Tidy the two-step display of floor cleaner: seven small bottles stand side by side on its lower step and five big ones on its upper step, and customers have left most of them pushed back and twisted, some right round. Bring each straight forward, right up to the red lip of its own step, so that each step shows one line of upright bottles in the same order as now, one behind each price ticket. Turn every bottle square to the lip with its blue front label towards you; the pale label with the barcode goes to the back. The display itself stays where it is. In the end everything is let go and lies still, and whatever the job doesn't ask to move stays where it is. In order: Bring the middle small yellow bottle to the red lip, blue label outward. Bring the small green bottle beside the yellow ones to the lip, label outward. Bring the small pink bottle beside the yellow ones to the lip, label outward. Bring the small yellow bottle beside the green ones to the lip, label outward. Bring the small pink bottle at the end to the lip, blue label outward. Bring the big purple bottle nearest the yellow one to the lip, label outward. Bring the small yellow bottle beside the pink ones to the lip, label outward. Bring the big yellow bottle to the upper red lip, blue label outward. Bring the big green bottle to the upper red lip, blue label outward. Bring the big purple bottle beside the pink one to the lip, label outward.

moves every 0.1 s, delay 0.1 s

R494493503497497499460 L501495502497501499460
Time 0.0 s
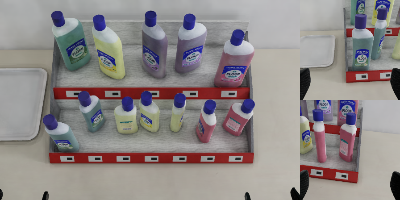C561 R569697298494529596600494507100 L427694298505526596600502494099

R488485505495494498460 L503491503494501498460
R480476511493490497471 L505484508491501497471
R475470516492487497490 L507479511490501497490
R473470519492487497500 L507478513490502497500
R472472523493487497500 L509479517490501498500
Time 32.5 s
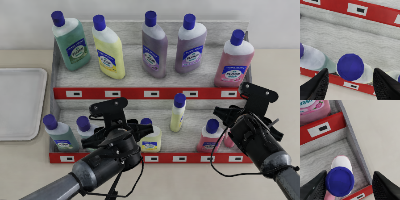C561 R563699345526582550589499455055 L478697338484582555597502525055

R497491499 L503484493
R497490499 L503485493
R497489499 L502485494
R497489499 L502485494
R498489499 L502486495
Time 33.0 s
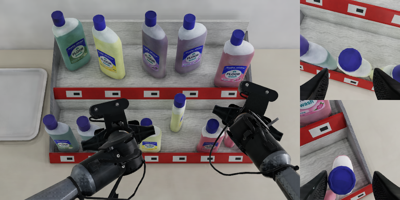C561 R562698345527583550589499454055 L479694336484582555597502525055

R498490499 L502489497
R498491500 L501491498
R498492500 L501492499
R498492500 L501492499
R498492500 L501492499
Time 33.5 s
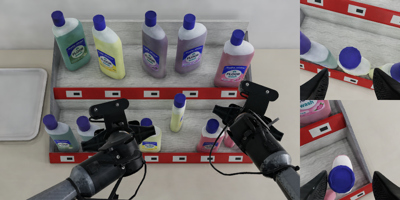C561 R562697345527583550589499454055 L479693335484582555597501526055

R498494500 L501494499
R499496500 L501496500
hold
hold
hold
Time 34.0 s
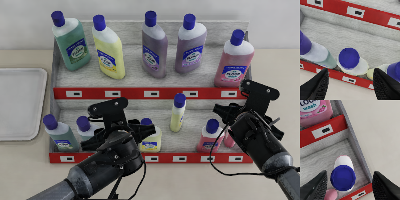C561 R562695345526582550589500455055 L479691335485582556597500526055

hold
R500500500500497500500 L501498503502503501500
R500500501500494499500 L502495506504507501500
R499500501500489499500 L505488517508512502500
R499501502500486500500 L507482527512516503500
R500503501500486500500 L509478535514518503500
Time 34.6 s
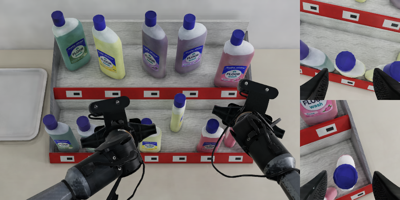C561 R561694345523582552592499460055 L480689336488580558598500521055

R500503502501486500500 L509476539514517502500
R499503502501488500500 L508477536512514501500
R500502502501489500500 L509476537511513500500
R500501502501489500500 L509477539511513500500
R500501502501489500500 L510479541510513501500
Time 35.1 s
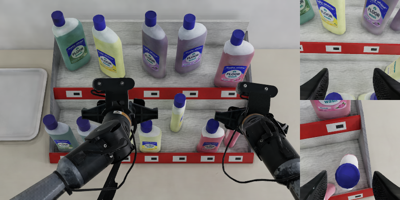C561 R561695345513583555598499479055 L484679350502569573600499498055

R500502502501489500500 L512481541510513501500
R500502501500489500500 L513482541509513500500
R500502501500489500500 L513482540508512499500
R500501502501489501500 L512482540508512498500
R500501502501489501500 L512482540509513498500
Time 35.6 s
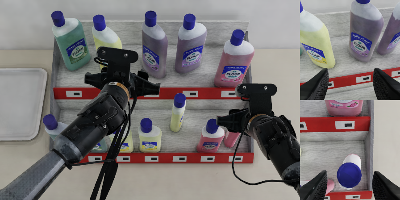C561 R560695345504583555600499495055 L488669366515559579598500481055

R501501502502489500500 L512482541509513498500
R501501502501489500500 L513483541510513497500
R501501502501490500500 L513484540510513497500
R501501503501491500500 L512486536509512497500
R501500503502494500500 L508491526506508498500
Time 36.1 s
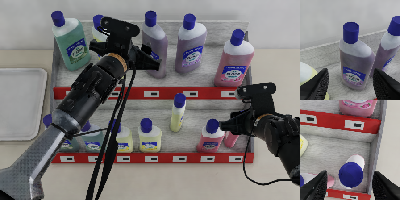C561 R560695345494583555599499511055 L493662382531549581593501464055

R502501503501494500500 L506493522506507497500
R502501503501494500500 L506494521506507496500
R502501502501494501500 L505494521506507496500
R502501502501495501500 L504495519505506497500
R502502502500496501500 L502496517505504497500
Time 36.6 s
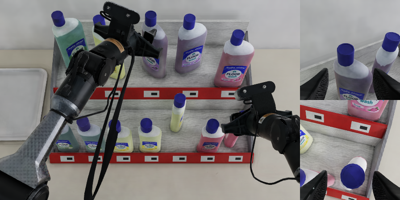C561 R560694345488583555598499522055 L496659389542543580588501453055

R502502502 L501497515504503498500
R502503501500497500500 L500498514504503498500
R503503502500497500500 L500498514504503497500
R503503502500497500500 L500499514504503497500
R503503501499498500500 L500500513504502497500
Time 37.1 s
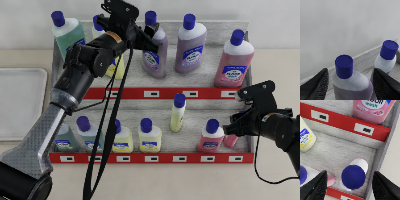C561 R559694345485582555596499528055 L498657393549539578585501447055

R503504501 L498500510503501498500
R503504502 L497500508
R503504502 L496500507
R503504502 L496500507
R502503502 L496501507
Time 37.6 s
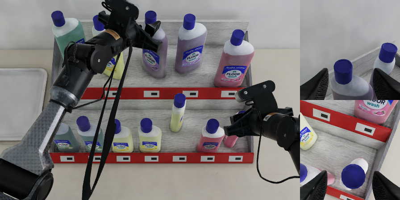C561 R560694345484582554595499530055 L499657394552536577583501444055

R501502502 L496501506
L497501504
L499500502
hold
hold
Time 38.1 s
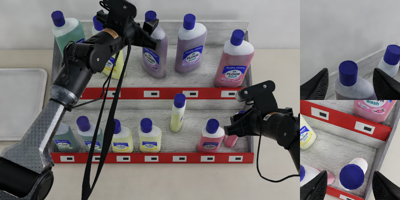C561 R560695345484583554596500530055 L498657396551535578584501445055

hold
R500502501501498500500 L502503503
R500504502501497500500 L505507506
R500507503501495500500 L507511510
R499510502500495500500 L508514512
R499512501500495499492 L509515513500499500492
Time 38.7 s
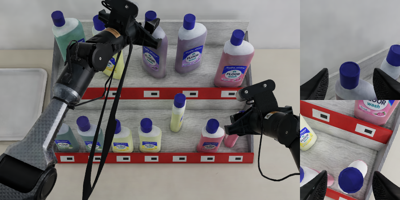C561 R560695347482582554595500532055 L499660398551535579584501445055

R499513501500496499492 L509516513500499500492
R500511500 L507512511
R500509500 L508509507
R500506499499499500460 L506504502500501501460
R500505498499500500460 L505501499500501501460
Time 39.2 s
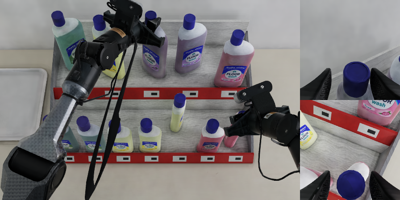C561 R559698347480582554593500536041 L500666404550535579585500447041

R500504498499500500466 L503500498500501501466
R500504498499500499470 L502501498500500501471
R500504498499500499471 L502500498500500501471
R500504498499499500471 L502501498500500501471
R500499499501500500490 L501485498503500498490
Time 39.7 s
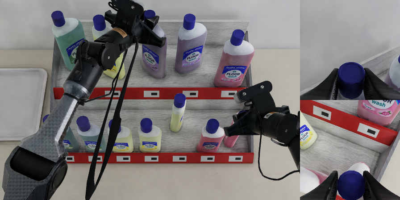C561 R559699348480582554593500536030 L501666404550535579584501447029

R501495501 L499470498506499496490
R501495501 L499470498506499496490
R501489502502500500490 L498459497507499495490
R500483503503500499490 L498447497509499494490
R500484502503503500490 L497448495509497494490
R501485502503507500490 L496449493510494493490
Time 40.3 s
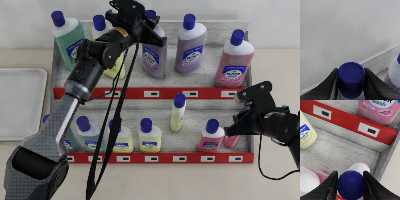C561 R560698347480582553594500535030 L501666404550536579584501446029

R500485501504512501490 L495450491511491493490
R500485500505517501490 L496449488511490493490
R500485500505521501490 L497450487511490492490
R500485499505524501490 L497451486510490492490
R501485499505525501490 L497452486510490492490
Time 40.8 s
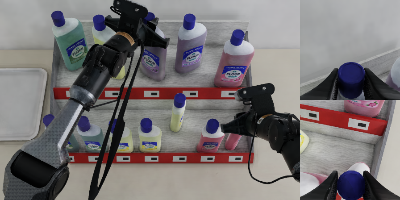C561 R560698346492583555599500515030 L500666402539537584590501457029

R502486498505525502490 L498453485510490493490
R502487497505525502490 L497455484509489493490
R503488495504525501490 L496457483508488493490
R503489495503526501490 L495459482508486494490
R503489495503526501490 L493460482508485494490
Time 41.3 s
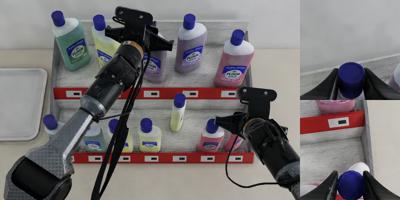C561 R561698344512583555598500479030 L498666398523536590597501475029

R503490497503526500490 L493461481507484495490
R503491497503525500490 L492463482507484495490
R503492497502525500490 L491464482507483495490
R504493496502526500490 L490465483507483495490
R504493496502524499490 L491466484507484495490
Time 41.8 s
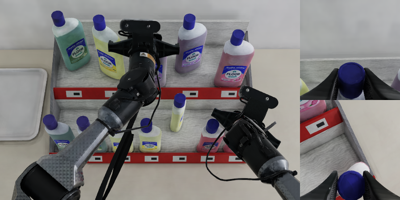C561 R561698341530583548584501446030 L497666392502536593600501498029

R504493496502523499490 L491467486507484496490
R504493496502518498490 L492468489508487496490
R504493496501514498490 L492468489507490497490
R504495497501509498490 L494470492507494497490
R504497498501505498490 L495472494507497498490
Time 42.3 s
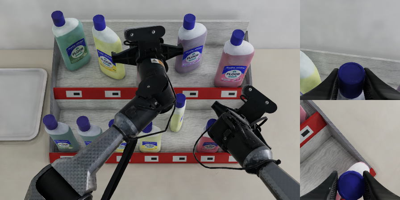C561 R561698340540583540568502427030 L495665388486535592599500515029

R503500498500502498490 L496482496505498499490
R503504497 L497493497503498500490
R502504497499501498490 L497498498501498500490
R502505497498501498490 L496504499500498500490
R502505496498501498519 L496503499500498500519
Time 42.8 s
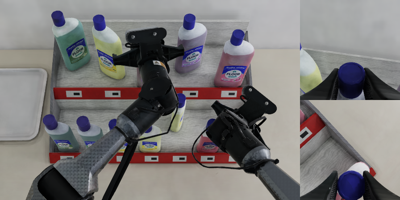C561 R561698340542582539566502425030 L496665387484534593599500517029

R502505497498501498519 L496502499500498500519
R502505497498501498515 L496502499500498500516
R502502497 L496501499
R502500497 L496501499
R502499498 L496502499
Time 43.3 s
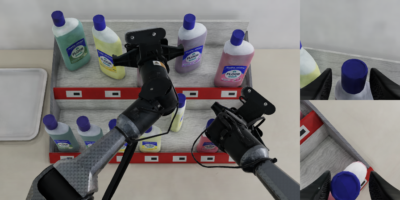C561 R561700340542582538566501424047 L496666387484534592598498518047

R501499498 L497501499
R496492496500498499509 L501493493500499501509
R491485494500495499509 L505485486500499501509
R486476490500491499505 L507476478
R484467487501488500500 L508467472
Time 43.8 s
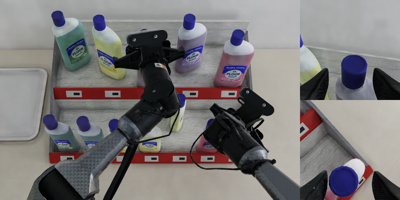C561 R560699338543582538567499426055 L496665385482535592598501519055

R488474490501491500500 L505473479
R493484495501495501500 L502483488
R497492498 L500494496
R498494500 L501498499
R498494500
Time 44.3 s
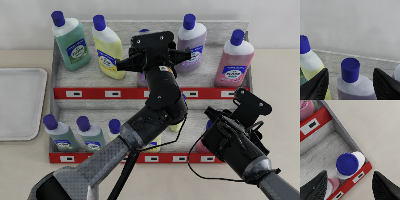C561 R557693336540582541573499432055 L498658379482533592598501519055

R498494500 L500498499
R499495500
R499496500
hold
hold
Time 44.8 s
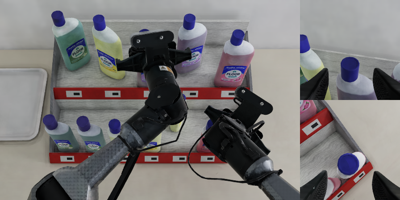C561 R556691336539582542574500432055 L498658379482534592598500519055

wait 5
R499499501500496500500 L499498501499502500500
R498498501500492499500 L498497501
R495496503500485499500 L494495501499505500500
R492496504501479499500 L491494504499507500500
R489496507501476499500 L487495506499509500500
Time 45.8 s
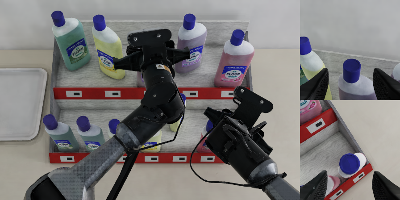C561 R556689335535582546580499440055 L497656378485535592599500516055

R489496508501476499500 L485496507499509500500
R488497510501476499500 L484498508499509500500
R487497510502475500500 L484499508499509500500
R485498511502475500500 L484500508498509501500
R484498512502475500500 L483501508498509501500
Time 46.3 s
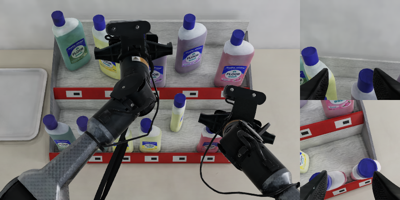C561 R551687338518581556595499470055 L489653381494537593600500506055

R483498513502475500500 L483502508499508501500
R483498513502475500500 L483502508499508500500
R482498514503476500500 L484503509499508500500
R482497515503476500500 L484503509499508500500
R481497517503476500500 L484504509499508500500
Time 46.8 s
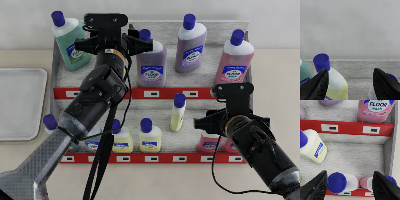C561 R545687342500581559600499501055 L481652383502539592600500498055

R481498518503476501500 L484504509499508500500
R481501518503476501500 L486505509499508500500
R481502518503476501500 L487505509499507500500
R481502518503476501500 L489505508500507500500
R482502518503476501500 L490506508500506500500
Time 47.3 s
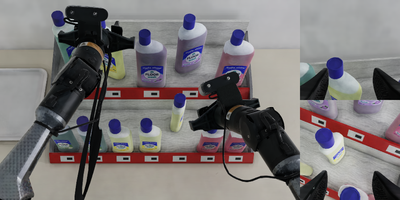C561 R537686347477580555592500539055 L472654387510541591599500489055

R483503518503477501500 L492506507500506500500
R484506516502477500500 L492505507500506499500
R486508514501477500500 L494506507500505499500
R488509512500479500500 L494505507500505499500
R491507509500485501500 L497505506500504499500
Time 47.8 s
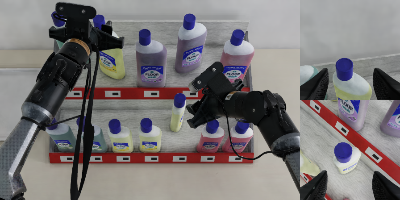C561 R529687353458578546573499568055 L468655390516542589598501482055

R493507507500487501500 L498506506500503500500
R495507507500489501500 L499507506500503500500
R495508507500488501500 L498507507
R496508507500490501500 L498507507501502499500
R496508506500490501500 L499508508501502499500
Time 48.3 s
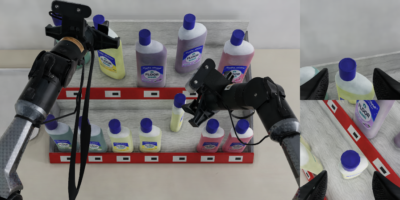C561 R526689355449577537558499582055 L467656390520543588597501478055

R496508506499490501500 L499509508500502499500
R498506505499494501500 L499510507
R500505504 L500510506
R502504503 L500507505
R502503503 L500506504
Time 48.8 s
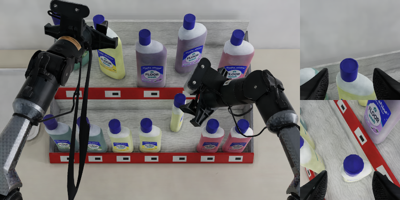C561 R524690355445577531548499588055 L466656391522543588597501475055

R502504504 L500506505
R502503503 L500506505
R501502502 L500506504
L500504502
L500502501
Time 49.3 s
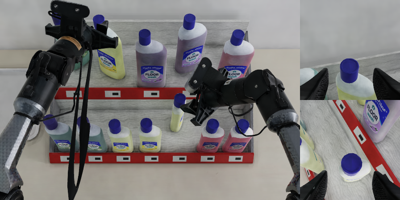C561 R525691356445577531549500587055 L466657392522543588597500476055

hold
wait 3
R498504502500499500500 L501504504500504500500
R495508504 L502507508500507500500
R492512505501498500500 L504511512501509501500
R489514506501497500500 L505512515501509501500
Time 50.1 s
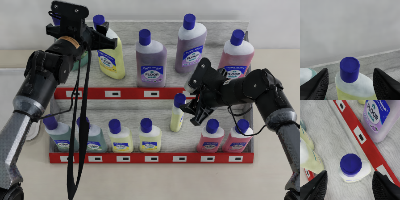C561 R524692357444577530549501587055 L466661394526544586596499471055

R487515506501497500493 L506510516502508501492
R485516506501498500493 L506508516502507500492
R487513505501498500495 L505505513502504500500
R489509504 L504502510
R493505502501499500460 L503498506502501500460
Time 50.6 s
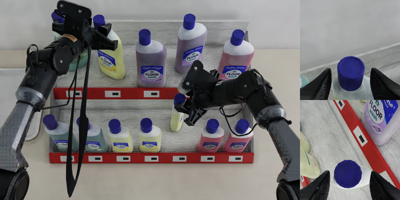C561 R521699359444577529547501588049 L468668399534544583593500463048

R495501501501500500460 L502494503502501500460
R496500500501499500466 L502493501502501500466
R496500500501500500470 L502493501501501499471
R496500500501500499470 L501492501501501499471
R496500500501500499471 L501493500501500500471
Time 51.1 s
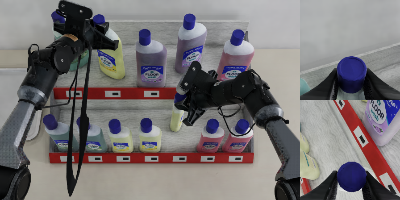C561 R520700360443577529547501588030 L468669401534544583593500462029

R497495501501500500490 L500478500505499498490
R498490502502500501490 L500464500508499497490
R499484502 L499454500510499497490
R499478502503500501490 L498444499512498496490
R498480499502503501490 L498446498512496496490
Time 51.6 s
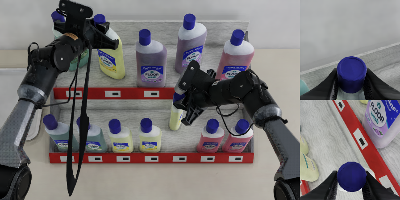C561 R519699361443577530547500588030 L469668401535545582592500461029

R499485496502506501490 L497448497512495496490
R500487493502512501490 L497451494512494496490
R500488492502517501490 L499451492512493496490
R501488492502522502490 L501451490512492495490
R502488492503524502490 L502451490512492495490
